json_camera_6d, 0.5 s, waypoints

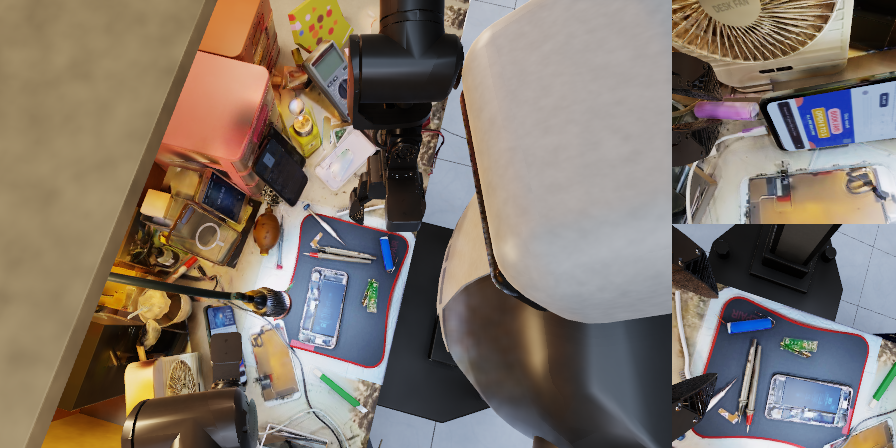R 89 -2 785, 0 53 85, -100 1 -1, 75. L -204 368 767, -24 41 88, 96 0 26, 19. Camera 884, 0 -24 -97
{"right": {"position": [0.089, -0.002, 0.785], "rotation": [0.011, 0.851, -0.526, -1.000, 0.008, -0.009], "gripper": 0.075}, "left": {"position": [-0.204, 0.368, 0.767], "rotation": [-0.105, -0.910, 0.401, 0.965, 0.005, 0.263], "gripper": 0.019}}

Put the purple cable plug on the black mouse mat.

{"right": {"position": [0.089, -0.002, 0.785], "rotation": [0.011, 0.851, -0.525, -1.000, 0.007, -0.008], "gripper": 0.075}, "left": {"position": [-0.157, 0.364, 0.761], "rotation": [-0.087, -0.913, 0.399, 0.967, 0.018, 0.253], "gripper": 0.005}}
